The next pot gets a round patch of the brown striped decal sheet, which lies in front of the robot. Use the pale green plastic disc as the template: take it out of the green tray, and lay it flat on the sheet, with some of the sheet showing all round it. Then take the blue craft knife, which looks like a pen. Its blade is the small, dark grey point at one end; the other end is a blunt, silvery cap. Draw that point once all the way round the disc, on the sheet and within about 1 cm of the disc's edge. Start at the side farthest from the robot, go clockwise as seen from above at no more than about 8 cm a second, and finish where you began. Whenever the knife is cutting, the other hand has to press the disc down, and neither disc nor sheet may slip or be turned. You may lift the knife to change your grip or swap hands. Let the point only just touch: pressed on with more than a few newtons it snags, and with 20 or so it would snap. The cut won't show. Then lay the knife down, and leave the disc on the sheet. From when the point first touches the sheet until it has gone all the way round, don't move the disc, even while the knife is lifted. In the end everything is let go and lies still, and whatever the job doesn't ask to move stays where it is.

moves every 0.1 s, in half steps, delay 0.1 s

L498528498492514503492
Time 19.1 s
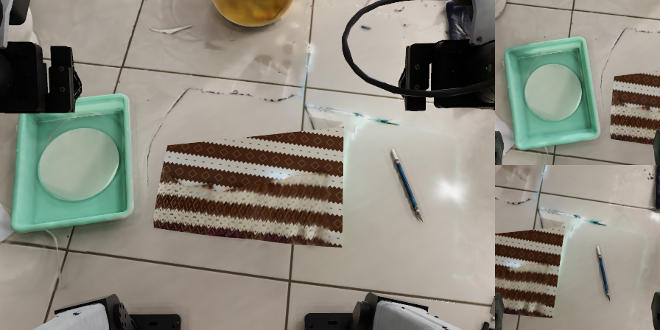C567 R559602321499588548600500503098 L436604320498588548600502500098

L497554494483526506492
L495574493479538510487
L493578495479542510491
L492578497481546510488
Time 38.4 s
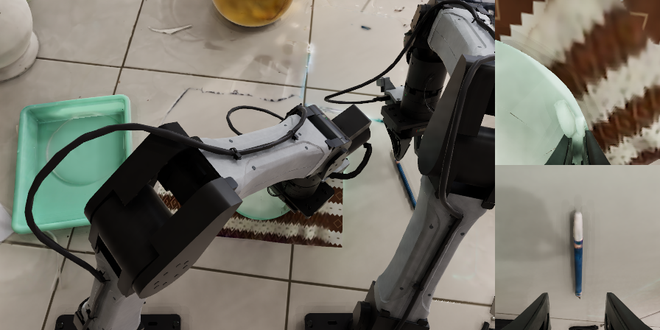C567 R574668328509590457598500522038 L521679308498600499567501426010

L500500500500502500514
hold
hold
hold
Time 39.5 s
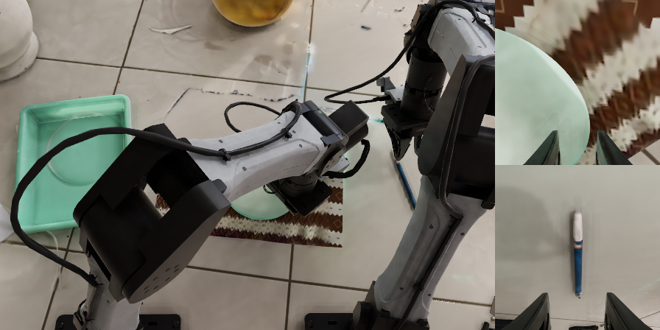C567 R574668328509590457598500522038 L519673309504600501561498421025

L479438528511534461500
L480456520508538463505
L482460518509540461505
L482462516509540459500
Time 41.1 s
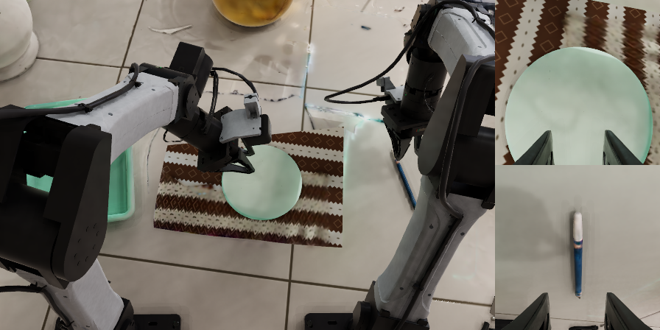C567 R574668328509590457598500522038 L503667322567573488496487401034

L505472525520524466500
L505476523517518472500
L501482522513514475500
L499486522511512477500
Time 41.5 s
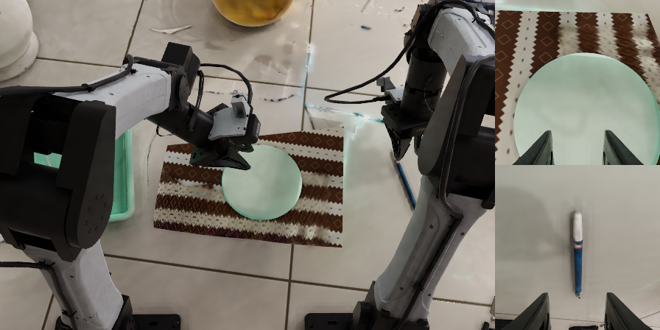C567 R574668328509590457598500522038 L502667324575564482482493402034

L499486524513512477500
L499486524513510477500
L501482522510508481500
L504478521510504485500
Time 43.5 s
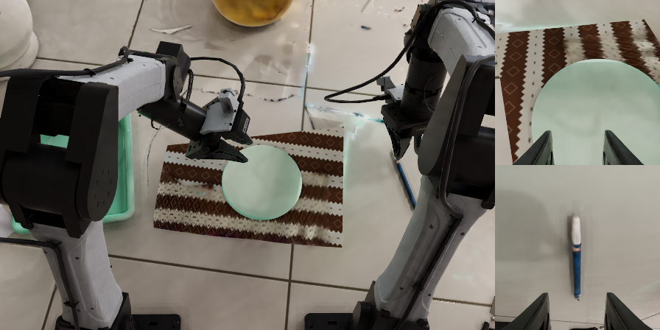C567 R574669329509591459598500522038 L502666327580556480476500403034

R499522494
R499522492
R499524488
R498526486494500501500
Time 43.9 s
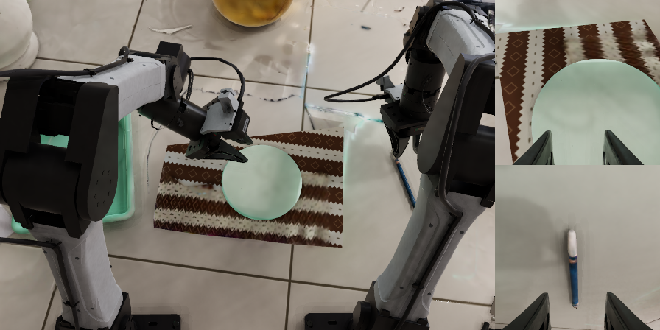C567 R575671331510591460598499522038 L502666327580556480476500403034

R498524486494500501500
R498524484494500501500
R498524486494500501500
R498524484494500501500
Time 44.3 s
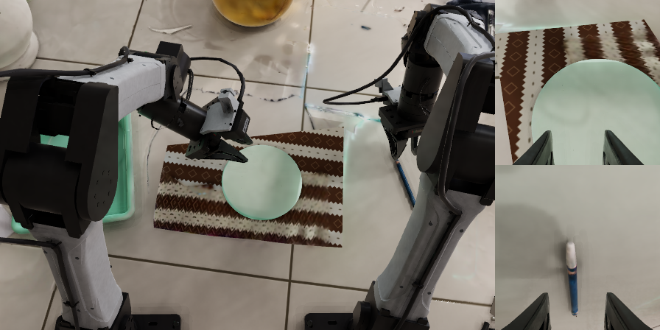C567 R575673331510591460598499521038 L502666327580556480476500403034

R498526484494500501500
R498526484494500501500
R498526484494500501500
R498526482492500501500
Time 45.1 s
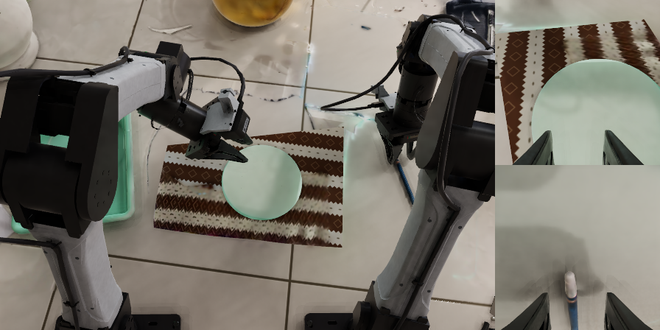C567 R575679331510591460598499521038 L502666327580556480476500403034

R496524481494500501500
R496518481494500501500
R500500500500500500500
R500500500
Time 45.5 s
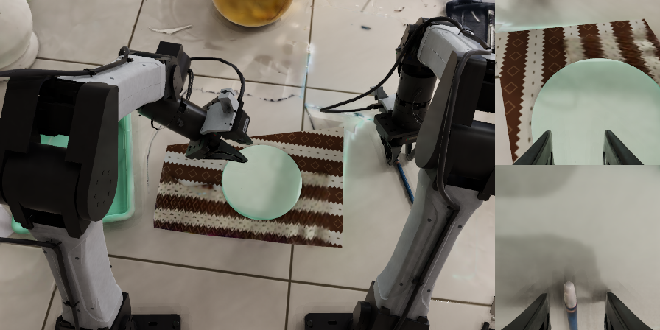C567 R575680331510591461598499521038 L502666327580556480476500403034

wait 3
R500504500
R500506500
R500504500500500500462
R500504500500500500462
R500504498500500500487
R500504498500500500493
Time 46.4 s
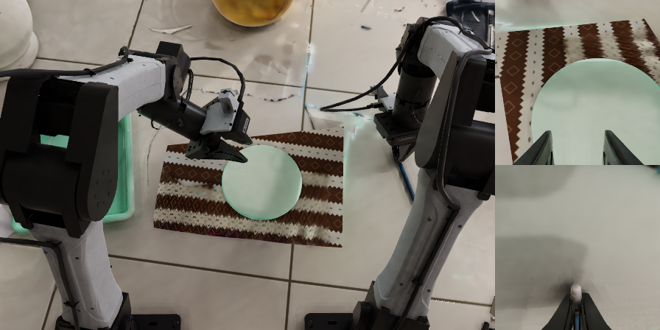C567 R575680331510592461598499521007 L502666327580556480476500403034

R500504496498500500493
R500502496498500500493
R500504496
R500504498
R500502496
R500502496
R500502498
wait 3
R498474504502498502493 L498514500
R495444509503498506493 L496528500
R494446513505498507493 L496530500
R487432529517494514493 L497540494
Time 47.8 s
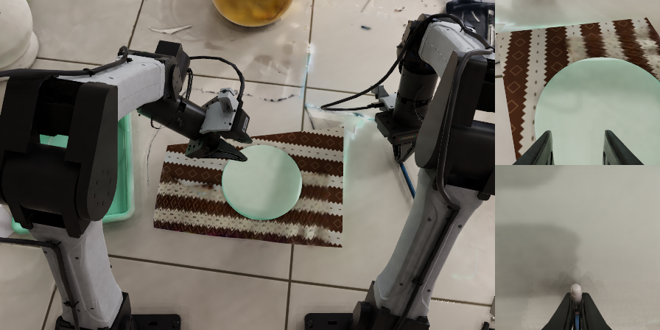C567 R575677331509591459598500521007 L502666328581556482476502403034

R474418529522490523493 L495550489494502501500
R474414531521490525493 L496554485490502501500
R467404539529488527493 L494558481488500501500
R463400542535486532493 L496558481490500501500
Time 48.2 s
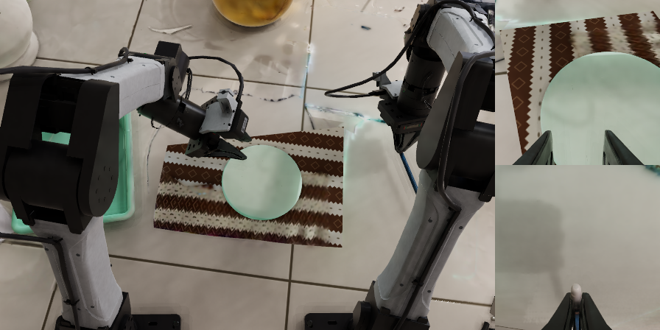C567 R573671334502593462597508524007 L502668329581556483476504403034

R457396539538484537493 L496560479490500501500
R453394541542482537493 L497564477488500503500
R451396539542480537493 L487576472485502510500
R450396536542478537493 L476586467484502520500
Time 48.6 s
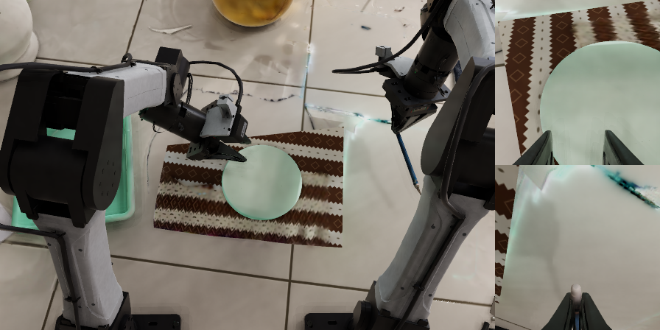C567 R568661339489596475593519531007 L501673330581557484476506403034

R450396534542478537493 L477574473488502519500
R452396533544478535493 L482558480490500515500
R452394531546476534493 L487544486493500509500
R451390527546476534493 L491540489493500505500
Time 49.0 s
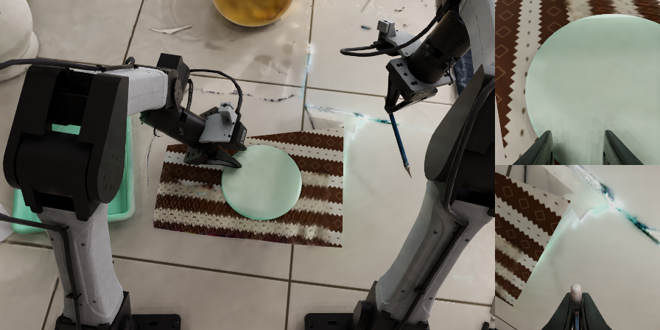C567 R562651345473596490585529544007 L499678329576562483476503403034

R460408518537482524493 L493538487492500503500
R462412516536482522493 L486550480489502509500
R466414514536484520493 L481558474488502515500
R466412512536484520493 L477564471488502519500
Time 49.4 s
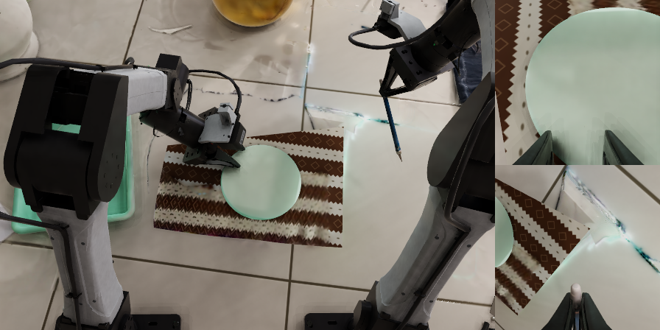C567 R558645348464593498579531553007 L498679330576563483476503403034

R473420507530488516493 L477564471488502519500
R475422505529488513493 L474568467486502520500
R475426503527490511493 L472574465485504522500
R477428503527490511493 L470578462483504524500
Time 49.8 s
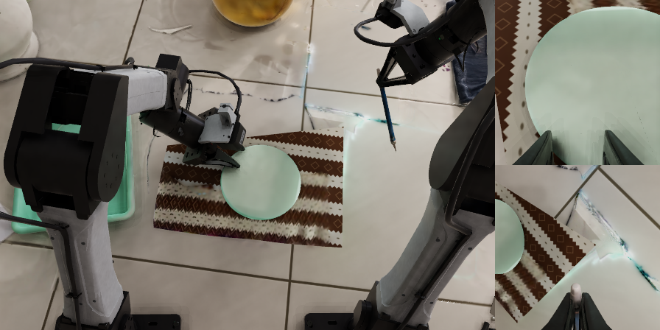C567 R556640350458590504574532559007 L498679330576563483476503403034

R477428503527490511493 L466580462485504526500
R479428504527490509493 L464584462485504528500
R480428502527492509493 L462588459482504530500
R480428502525492509493 L461592457482504532500
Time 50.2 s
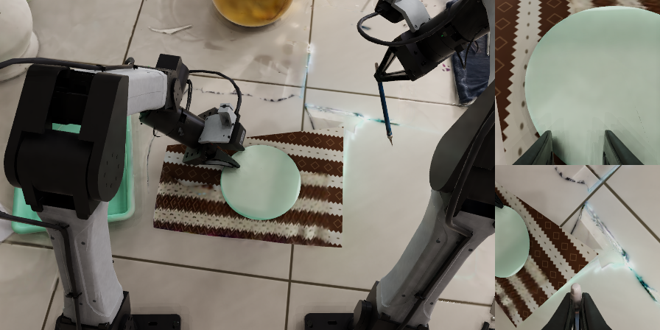C567 R554638350455589507571531563007 L498679330576563483476503403034

R482432500523494509493 L461592457482504532500
R484438498521494506493 L461592457482504532500
R487444494518496504493 L459592457482504532500
R489446495516496504493 L461592457482504532500
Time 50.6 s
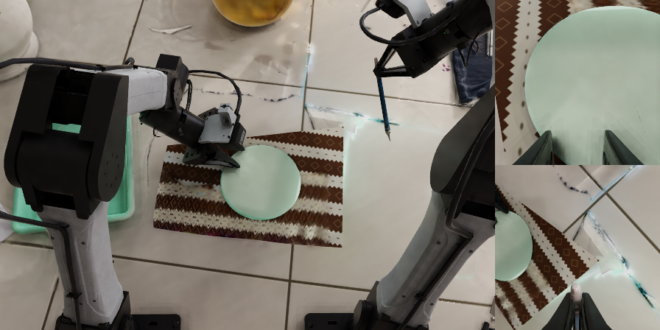C567 R554636351452587510570531565007 L498679330576563483476503403034

R489446495516496504493 L461592457482504532500
R489446495516496504493 L461592457482504532500
R490454497514498502493 L461592457482504532500
R492470497510498501493 L461592457482504532500
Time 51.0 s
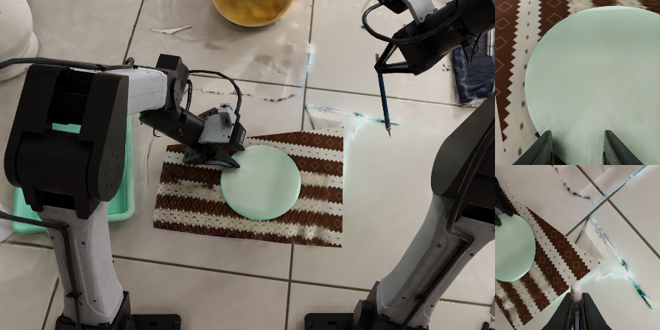C567 R553630351452586514569527567007 L498679330576563483476503403034

R496490498 L461592457482504532500
L459592457482504532500
R500506500 L461592457482504532500
R500506500 L461592457482504532500
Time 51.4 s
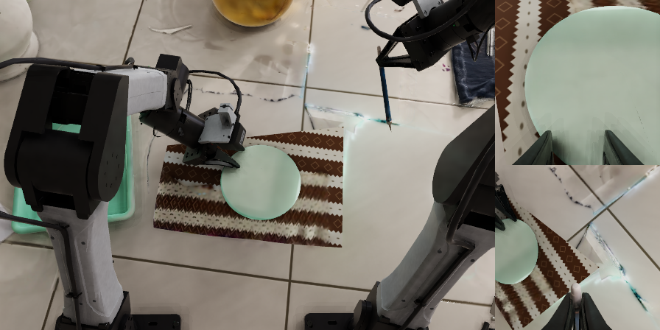C567 R552628350451586516568526568007 L498679330576563483476503403034

R500506500 L461592457482504532500
R500506500 L461592457482504532500
R500506500 L461592457482504532500
R500506500 L461592457482504532500
R500506500 L461592457482504532500
R500506500 L461592457482504532500
R500506500 L461592457482504532500
R500506500 L461592457482504532500
R500506500 L461592457482504532500
R500506500 L461592457482504532500
R500506500 L461592457482504532500
R500506500 L461592457482504532500
R500506500 L461592457482504532500
R488514501503494510493 L473566469488502521500
R476524501508488519493 L488540479491502509500
R472522501512486521493 L492532483491500505500
R466514500519482528493 L495534493498500504500
R460510499524478533493 L494536503506502505500
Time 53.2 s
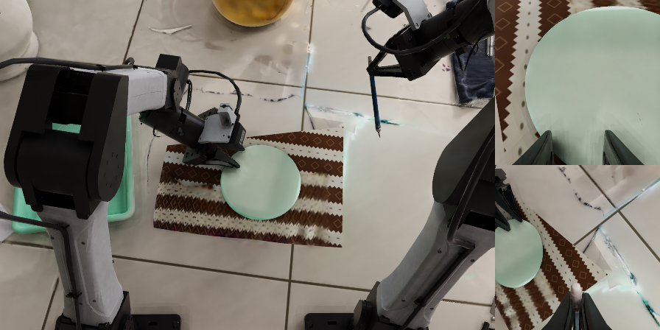C567 R549634350444582513563531571007 L498679330576563483476503403034

R456506495530478536493 L494536501503502506500
R457500493536478538493 L492538497501502508500
R457492489540480541493 L482554484494502515500
R457482487544482541493 L474568477491502523500
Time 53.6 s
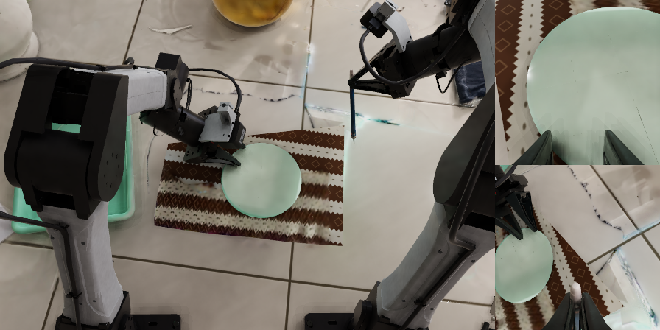C567 R543643348428568514548535581007 L499679331577562485476505403034

R460478483546484539493 L465582468487502529500
R460476481546486539493 L458594459484504536500
R464474478548490540493 L458594459484504534500
R467472476548492540493 L458592459484504534500
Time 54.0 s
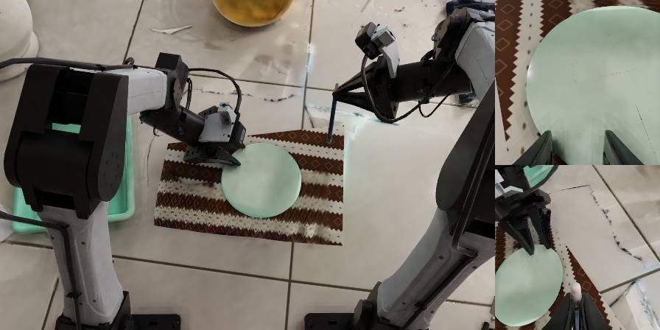C567 R537646345417552517537530588007 L499679331576563485476505403034

R471468473546494537493 L458592459484504534500
R476466477544498533493 L458592461484504534500
R482464482541500529493 L460592461484504534500
R488462484535500524493 L460592461484504534500
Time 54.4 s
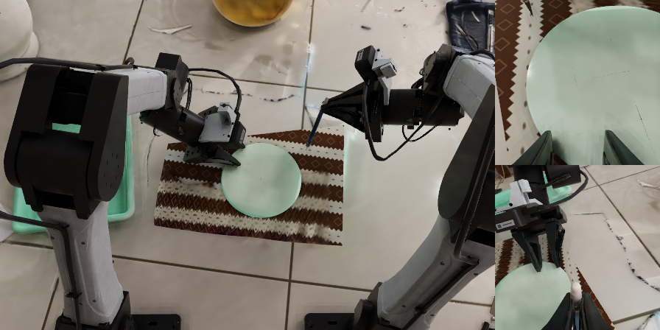C567 R533647340409534522530520593007 L499679331576563485476505403034

R491464487532502522493 L460592461486504535500
R493468487530502518493 L460592461486504535500
R496468485526502517493 L458592461484504534500
R495470487526502515493 L458592459484504534500
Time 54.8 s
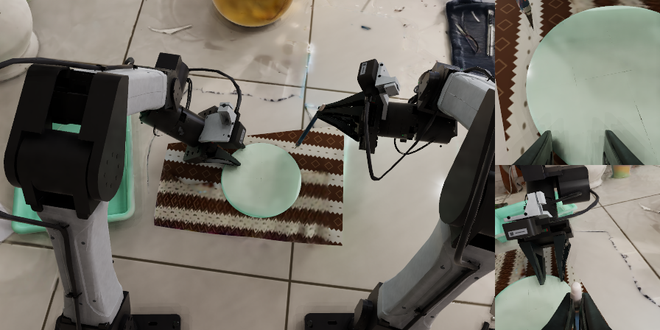C567 R531647337406522525528514595007 L499679331576563485476505403034

R499472492527504511493 L460592461484504534500
R500472496519502508493 L460592461484504534500
R502470498513502506493 L460592461486504535500
R504472504514502504493 L460592461486504535500
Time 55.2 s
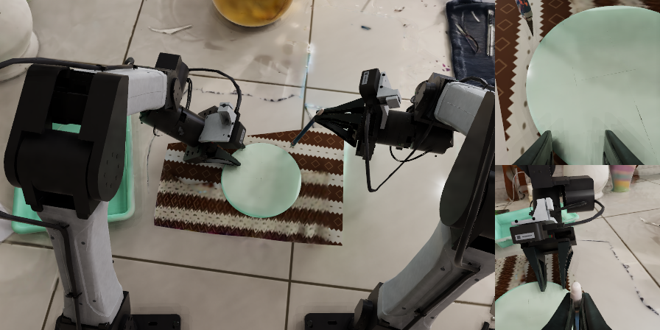C567 R530646335405516526528509596007 L499679331576563485476505403034

R505474507514502504493 L458592459484504534500
R505476507512502503493 L458592459484504534500
R505478507512502501493 L458592459484504534500
R504482504508502501493 L460592461484504534500
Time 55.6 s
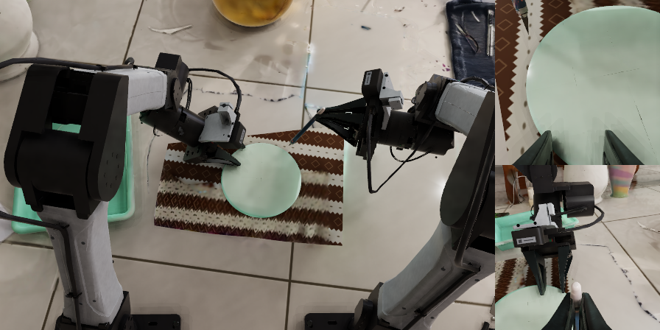C567 R530645335405514527529507596007 L499679331576563485476505403034

R502486504 L460592461484504534500
R500494502 L460592461486504535500
L460592461484504534500
L458592459484504534500
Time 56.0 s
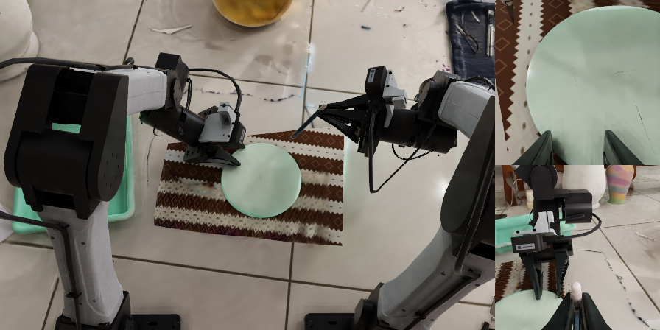C567 R530643336405513528529504596007 L499679331576563485476505403034

L460592461484504534500
L460592461486504535500
R485506506508494501493 L460592461484504534500
R468512512518490502493 L458592461484504534500
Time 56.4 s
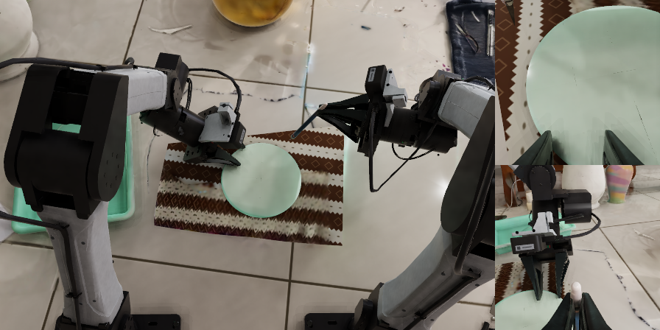C567 R531643336405513529529504596007 L499679331576563485476505403034

R454516511520484504493 L460592461484504534500
R442522495505480507493 L460592461484504534500
R447528488499482508493 L460592461484504534500
R459530491500486504493 L460592461486504535500
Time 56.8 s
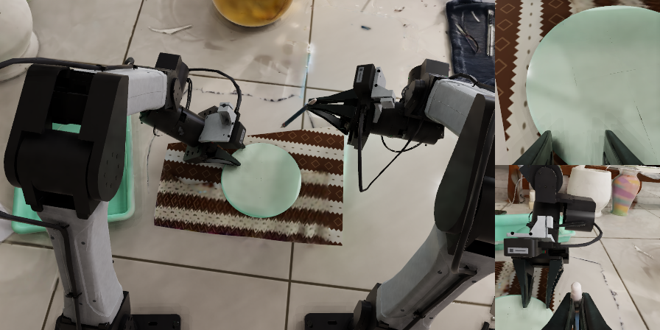C567 R525643338403509524523491597007 L499679331576563485476505403034

R464524494502488502493 L460592461486504535500
R467524492500490500493 L458592461484504534500
R469526490498490500493 L458592459484504534500
R472530485490490499493 L460592461484504534500
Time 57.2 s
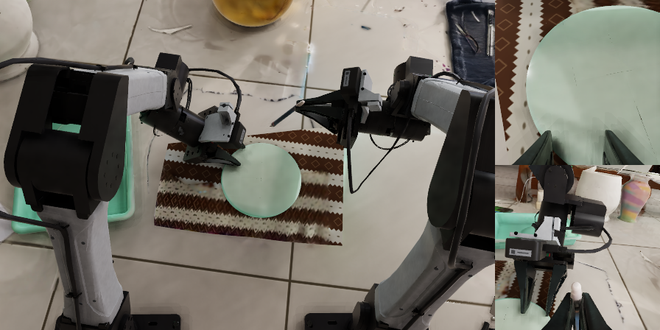C567 R521644338402508519518486597007 L499679331576563485476505403034

R472530485490490499493 L460592461484504534500
R473532489494490495493 L460592461484504534500
R477530493496492496493 L460592461486504535500
R483528494496494496493 L460592461486504535500
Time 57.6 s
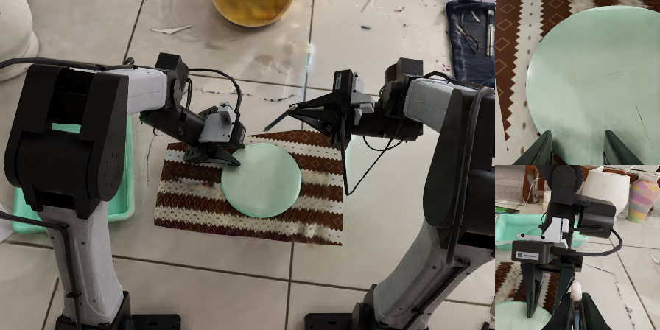C567 R518645337402508516515487598007 L499679331576563485476505403034

R487528494494496495493 L460592461484504534500
R489528493493496495493 L458592459484504534500
R487528490490496497493 L458592461484504534500
R487528490490496497493 L460592461484504534500
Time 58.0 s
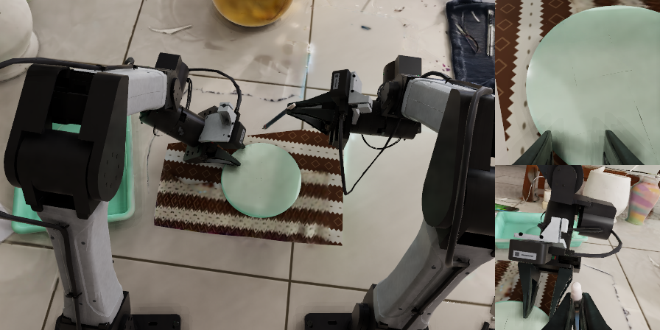C567 R518645337402509516514485598007 L499679331576563485476505403034

R491526491490498497493 L460592461486504535500
R495520493492498497493 L460592461486504535500
R498512496 L458592459484504534500
R500504500 L458592459484504534500
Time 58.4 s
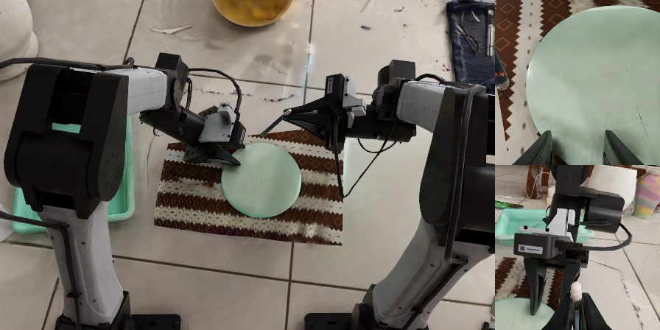C567 R516648336402511514513489599007 L499679331576563485476505403034

R500496504 L460592461484504534500
R501492506506500501493 L460592461484504534500
R501492506 L460592461484504534500
R502492504 L460592461484504534500
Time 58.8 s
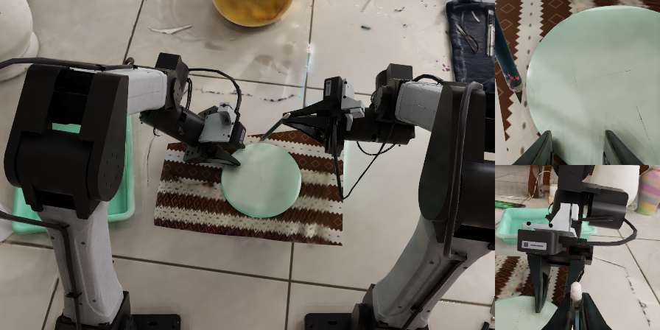C567 R516649335402511513512490599007 L499679331576563485476505403034

R500494504 L460592461486504535500
R500496502 L460592461486504535500
L458592459484504534500
L458592459484504534500
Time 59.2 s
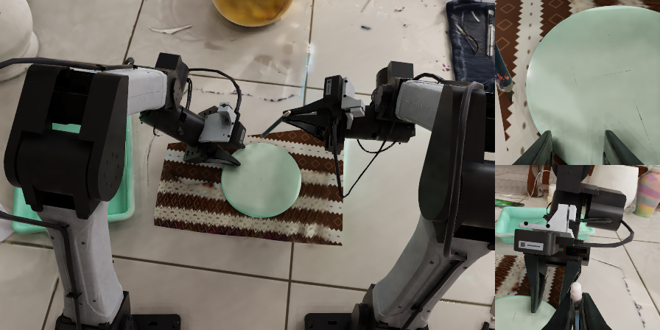C567 R516648336402511514512488599007 L499679331576563485476505403034

L460592459484504534500
L460592461484504534500
L460592461484504534500
L460592461484504534500
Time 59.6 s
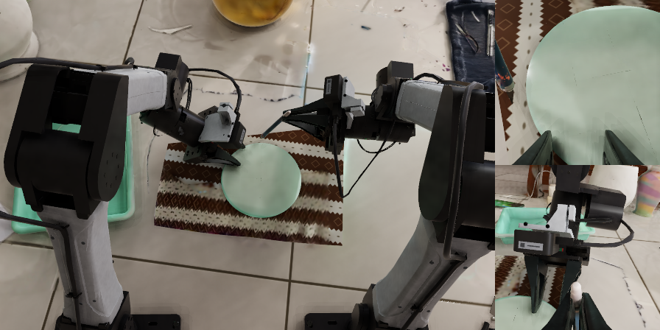C567 R516648336402511514512489599007 L499679331576563485476505403034

L460592461486504535500
L460592461486504535500
R496502496500498498493 L458592459484504534500
R493508495501498494493 L458592459484504534500
R494508497501498494493 L460592461484504534500
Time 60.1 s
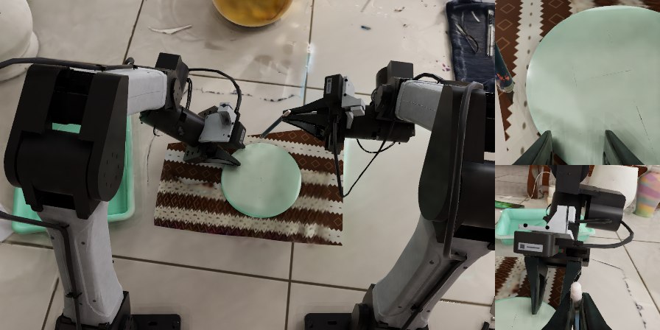C567 R516648336401511513512489599007 L499679331576563485476505403034

R496506496499498494493 L460592461484504534500
R500506496 L460592461484504534500
R502504500 L460592461486504535500
R502504502503500494493 L460592461486504535500
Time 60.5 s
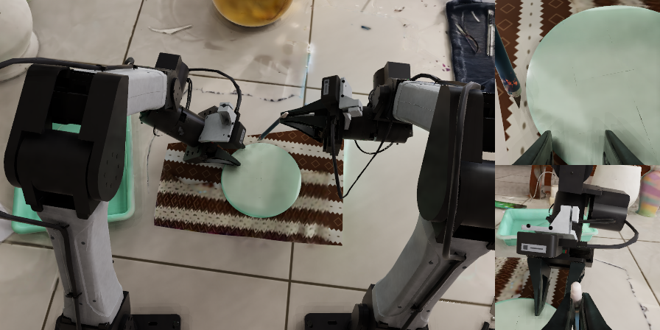C567 R515649335401511512511491599007 L499679331576563485476505403034

R502504504505500494493 L460592459484504534500
R502504504 L458592459484504534500
L458592459484504534500
L460592461484504534500
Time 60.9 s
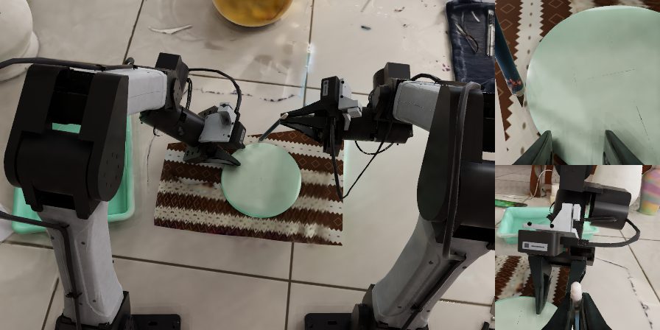C567 R515649335401512512511490599007 L499679331576563485476505403034

L460592461484504534500
R502504502503500494493 L460592461484504534500
R502504502 L460592461486504535500
L460592461486504535500
L460592461484504534500
L458592459484504534500
L460592461484504534500
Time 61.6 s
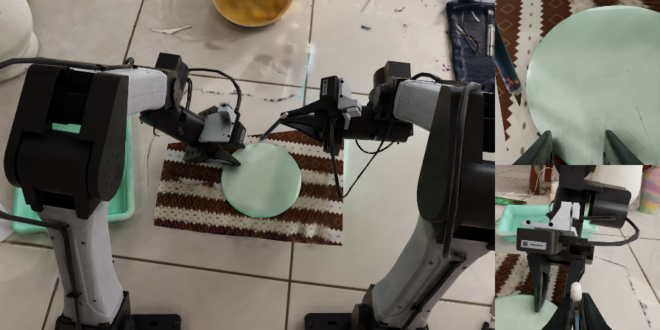C567 R515649335402513512511490599007 L499679331576563485476505403034

L460592461484504534500
L460592461484504534500
L460592461486504535500
R506494501497502506493 L460592461486504535500
R512486501497506512493 L458592459484504534500
R512486503497504510493 L458592459484504534500
R506488497493504511493 L460592459484504534500
